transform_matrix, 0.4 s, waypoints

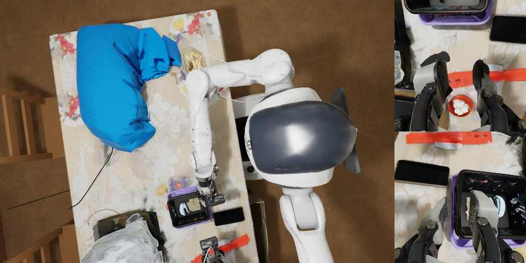R 303 251 178, 1 88 -47, 98 9 19, 27. L 327 427 233, 21 -33 -92, -98 -10 -19, 28. Camera 304 -39 1348, 0 -4 -100, -99 15 0
right matrix: -0.210 0.978 0.015 0.303 0.464 0.087 0.881 0.251 0.860 0.192 -0.472 0.178; gripper: 0.027
left matrix: 0.028 -0.977 0.211 0.327 -0.941 -0.097 -0.326 0.427 0.339 -0.189 -0.922 0.233; gripper: 0.028

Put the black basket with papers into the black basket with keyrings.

right matrix: -0.213 0.977 0.020 0.305 0.460 0.082 0.884 0.242 0.862 0.197 -0.467 0.216; gripper: 0.028
left matrix: 0.028 -0.977 0.211 0.327 -0.941 -0.097 -0.324 0.427 0.337 -0.189 -0.922 0.233
